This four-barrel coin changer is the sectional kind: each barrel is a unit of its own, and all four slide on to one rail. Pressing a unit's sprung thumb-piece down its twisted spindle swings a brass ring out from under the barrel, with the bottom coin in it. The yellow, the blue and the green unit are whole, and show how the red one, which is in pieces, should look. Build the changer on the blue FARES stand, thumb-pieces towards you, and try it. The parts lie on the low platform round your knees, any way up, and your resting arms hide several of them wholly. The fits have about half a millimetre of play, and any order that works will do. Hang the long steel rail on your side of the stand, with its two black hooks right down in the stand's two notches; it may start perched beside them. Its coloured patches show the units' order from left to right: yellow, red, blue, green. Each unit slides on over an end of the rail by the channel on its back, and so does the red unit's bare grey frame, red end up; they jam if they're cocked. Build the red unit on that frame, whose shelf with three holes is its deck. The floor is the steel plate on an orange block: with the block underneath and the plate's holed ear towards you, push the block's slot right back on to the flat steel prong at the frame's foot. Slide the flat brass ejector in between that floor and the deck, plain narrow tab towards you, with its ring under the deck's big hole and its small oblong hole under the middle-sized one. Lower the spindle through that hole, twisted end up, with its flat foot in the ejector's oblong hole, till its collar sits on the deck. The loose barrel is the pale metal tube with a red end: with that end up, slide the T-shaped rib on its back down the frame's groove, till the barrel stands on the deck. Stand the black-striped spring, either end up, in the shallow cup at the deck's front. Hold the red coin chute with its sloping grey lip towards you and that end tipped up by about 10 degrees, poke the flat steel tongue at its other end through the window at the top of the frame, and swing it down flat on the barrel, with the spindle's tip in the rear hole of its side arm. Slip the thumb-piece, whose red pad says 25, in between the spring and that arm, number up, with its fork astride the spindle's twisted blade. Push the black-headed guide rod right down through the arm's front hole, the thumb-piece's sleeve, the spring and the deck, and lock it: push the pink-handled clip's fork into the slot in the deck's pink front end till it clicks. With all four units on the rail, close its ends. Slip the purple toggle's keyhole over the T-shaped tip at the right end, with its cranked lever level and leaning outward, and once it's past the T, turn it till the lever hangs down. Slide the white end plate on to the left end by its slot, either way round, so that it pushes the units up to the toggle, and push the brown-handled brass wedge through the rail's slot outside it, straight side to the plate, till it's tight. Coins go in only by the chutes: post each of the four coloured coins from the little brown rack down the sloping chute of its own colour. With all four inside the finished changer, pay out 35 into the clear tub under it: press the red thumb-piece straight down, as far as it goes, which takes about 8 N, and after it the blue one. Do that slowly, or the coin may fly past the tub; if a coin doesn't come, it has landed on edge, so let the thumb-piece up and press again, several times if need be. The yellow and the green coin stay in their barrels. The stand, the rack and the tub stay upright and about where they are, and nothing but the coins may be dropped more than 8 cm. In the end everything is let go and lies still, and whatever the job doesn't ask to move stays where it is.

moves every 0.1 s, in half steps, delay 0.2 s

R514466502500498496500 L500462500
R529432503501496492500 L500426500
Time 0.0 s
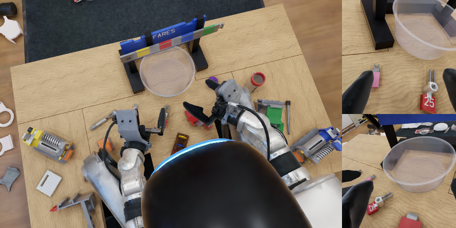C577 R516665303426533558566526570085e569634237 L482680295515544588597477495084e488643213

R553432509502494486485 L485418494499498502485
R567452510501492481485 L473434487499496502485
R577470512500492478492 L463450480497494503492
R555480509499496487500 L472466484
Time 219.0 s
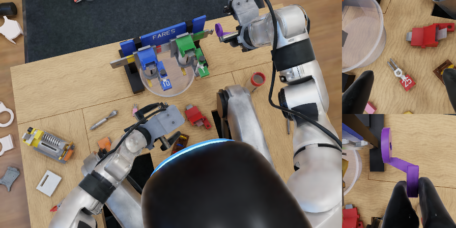C577 R542655335487592537594500534012e560610282 L501673289548568556551530419084e456627228

L569464515545514506500
L566462514545512506500
L562458512545512506500
L563454509546512504500
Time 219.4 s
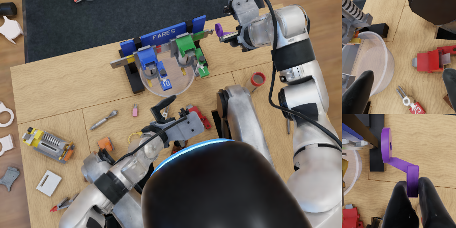C577 R542655335487592537594500534012e560610282 L510668293549555567545550426084e459630229

L552458510545508506500
L538462513546502508500
L518474514544498514500
L507480516543494517500
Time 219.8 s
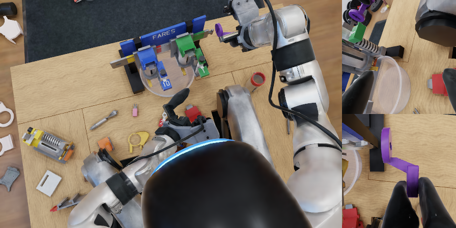C577 R542655335487592537594500534012e560610282 L516661297548539579540570441084e462631230

L501484513538494518500
L501488509534496518500
L500492504526496515500
L506488502529498514500
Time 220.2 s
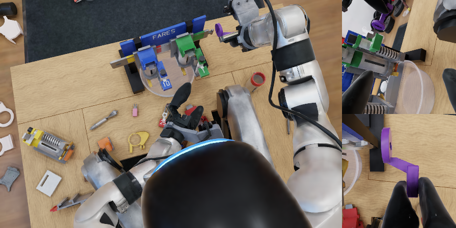C577 R542655335487592537594500534012e560610282 L514659300540525588533586461084e464633231

L506484502534498516500
L509482499537500520500
L513480495539502520500
L516486492527504513500
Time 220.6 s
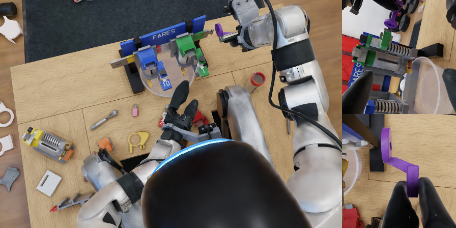C577 R542655335487592537594500534012e560610282 L512657302535512593524595479084e465633231

L516492492515504506500
L516494492504504500500
L518496492
L519496490
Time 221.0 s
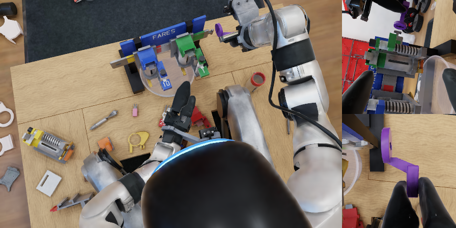C577 R542655335487592537594500534012e560610282 L512656302535504594517598489084e466634231

L519496490
L519494490
L519494490
L519496490
L519496490
L519494490
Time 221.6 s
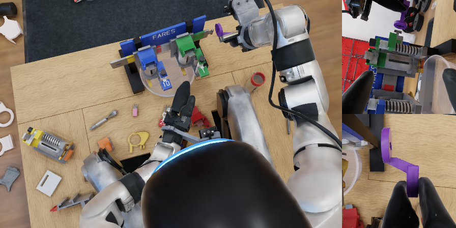C577 R542655335487592537594500534012e560610282 L512656302534504594517598489084e466634231

L519496490
L519496490
L519496490
L519496490
L519496490
L516494493
L510496496
L508496497
L505498498
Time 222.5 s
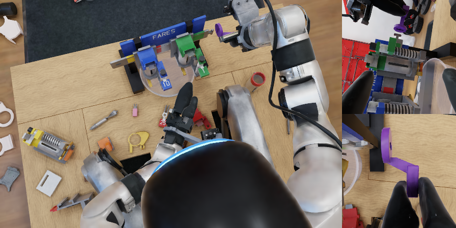C577 R542655335487592537594500534012e560610282 L513655302536504593517598489084e467634231

L505498498
L503498499
L503498499
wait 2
R496502500495498513490
R490504498490498524490
R488506497487500531490
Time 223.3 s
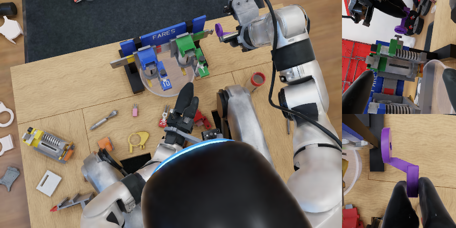C577 R542654335483592536594504534012e561609283 L514655301536503593518598490084e467634231

R483508495486500533490
R490506498491500522490
R494504498496500509490
hold
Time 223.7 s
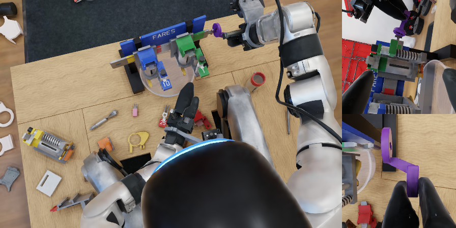C577 R540655334469590530592521534012e562607283 L514655301536503593518598490084e467634231

hold
hold
hold
hold
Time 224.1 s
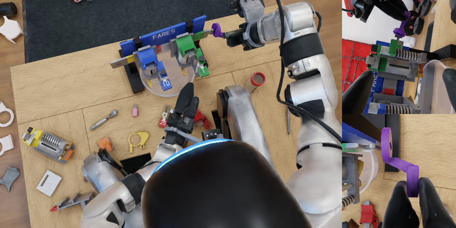C577 R540655334469590530592521534012e562606283 L514655301536503593518598490084e467634231

R498504499
R499504497497502503490
hold
hold
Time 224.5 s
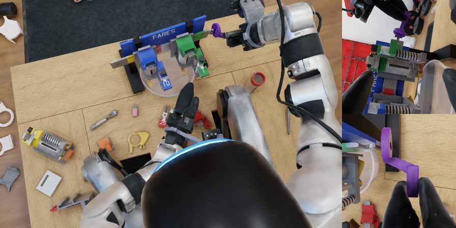C577 R540655334468590530592522533012e562607283 L514655301536503593518598490084e467634231

hold
hold
hold
R498500504
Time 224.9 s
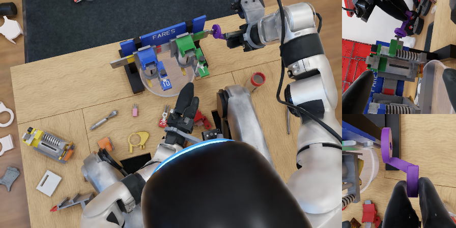C577 R540656334468590529592523532012e562606284 L514655301536503593518598490084e467634231

R498498504
hold
hold
hold
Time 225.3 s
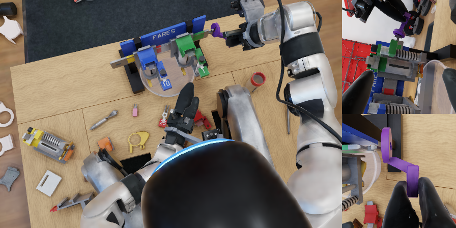C577 R539655334466590529592524532012e561606284 L514655301536503593518598490084e467634231

hold
R499502497502498496490
R495502496
R493502497
R493500497
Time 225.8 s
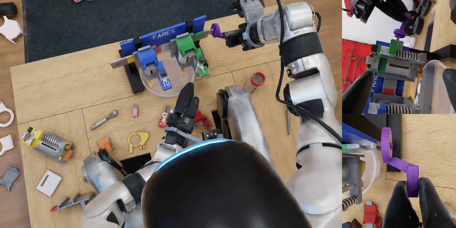C577 R539656334468590529592522533012e561606284 L514655301536503593518598490084e467634231

R493500495
R491498496
R493496497
R494494498
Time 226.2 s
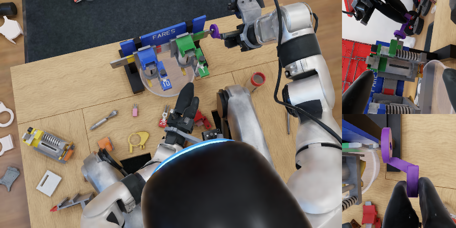C577 R538656334469590530592521533012e561607283 L514655301536503593518598490084e467634231

R494490498
R496490498
R496490498504500491490
R496490498508500481490
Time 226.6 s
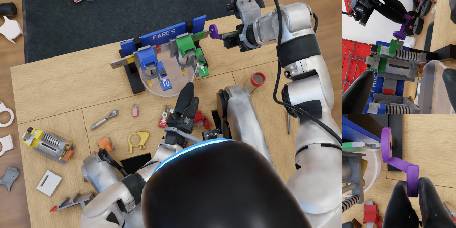C577 R538655333470591529592520533012e560608283 L514655301536503593518598490084e467634231

R496490500511500472490
R496492500513502469490e486512498
R498494499509502478490e494506498
R496498498506500492490
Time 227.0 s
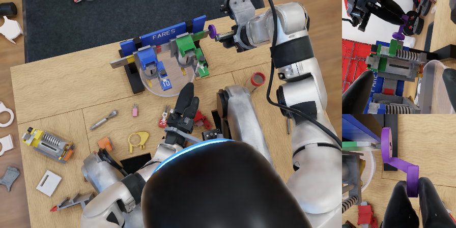C577 R537654333483593534594505533012e559609283 L514655301536503593518598490084e467634231

R494500500
R496500500
hold
R496500500
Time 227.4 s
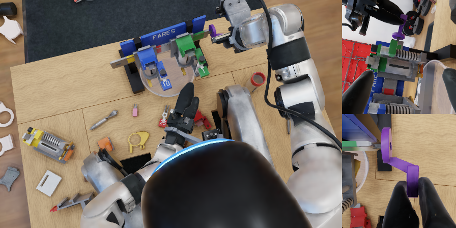C577 R537654333488592536594500533012e558610283 L514655301536503593518598490084e467634231

R496500500
R496500500
R496500500
R496500500
R496500500
R496500500
R494500500
R490500498
R488502497
R484502496
R483502495
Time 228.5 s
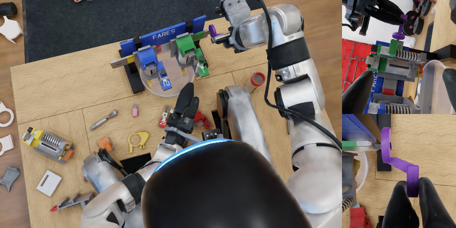C577 R537654333489592537594498533012e558610283 L514655301536503593518598490084e467634231

R481502494e502498501
R477502493498498506490e504496502
R475502492497498507490
R489502495
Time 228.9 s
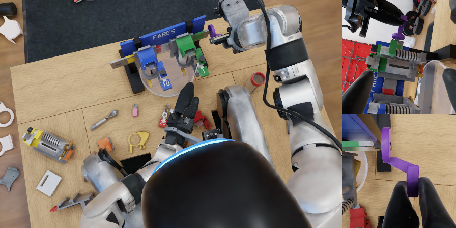C577 R535654333488592536594499533011e558610283 L514655301536503593518598490084e467634231

R491502496
R490502498
R490502498
R491502496
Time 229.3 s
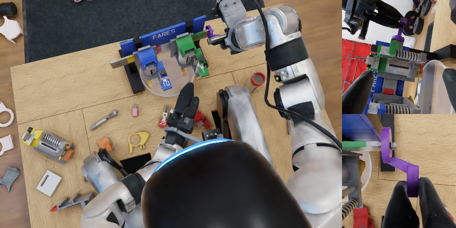C577 R535654332488592536594499533011e558609283 L514655301536503593518598490084e467634231

R491502496
R490500498
R490500498
R491502496
R490502498
R490500498
R491502496
R494506500508498506490
R497510501518498509490
R495510502523498512490
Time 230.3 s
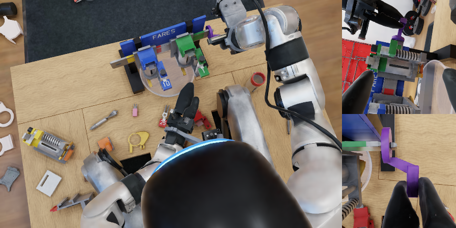C577 R535654333487591539594500533012e560612281 L514655301536503593518598490084e467634231

R495508502524498510490
R495508502524500510490
R495508502526500511490
R493504501526498511490
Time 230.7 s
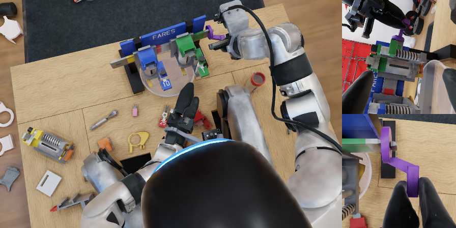C577 R535656333482585550594501533011e564616277 L514655301536503593518598490084e467634231

R495504502526498511490
R494504504526498511490
R492506503526498511490
R493502501517498507490
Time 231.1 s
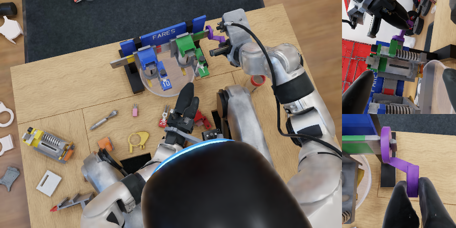C577 R535658333477574563594501533012e568621271 L514655301536503593518598490084e467634231

R494498500507498503490
R494498498
R496498498
R494498498
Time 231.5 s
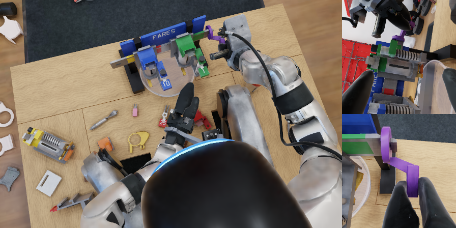C577 R535658334476570567594501533012e569623269 L514655301536503593518598490084e467634231

R494498498
R494498498
R496498498
R494498498
R496500498
R496500498
R496500498
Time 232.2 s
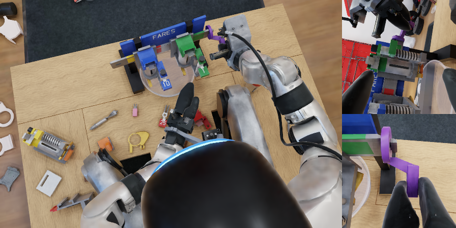C577 R535658334476570567594501533012e569623269 L514655301536503593518598490084e467634231

hold
R496500498
hold
R497504501515500506507
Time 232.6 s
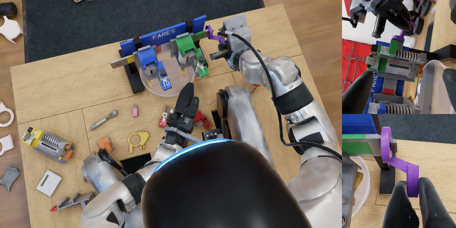C577 R535658334476570567594500534012e570624267 L514655301536503593518598490084e467634231

R496508505530500510500
R496504505527498509500
R495504507527498507500
R495508507532498511500
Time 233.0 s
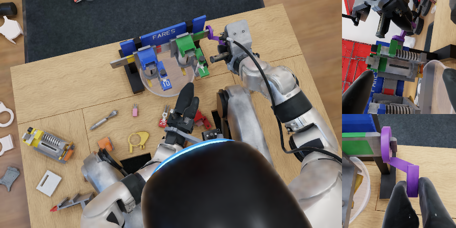C577 R534660334473560575594501533012e570626264 L514655301536503593518598490084e467634231

R495504507527498509500
R494504508529498508500
R494508508533498509500
R495504507527498509500
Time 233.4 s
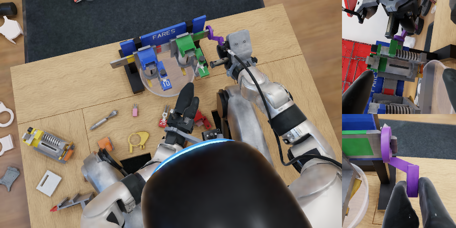C577 R534661335470546583594501533012e570629259 L514655301536503593518598490084e467634231

R495504507514498502500
R494506508
R493510512503498499500
R494508508
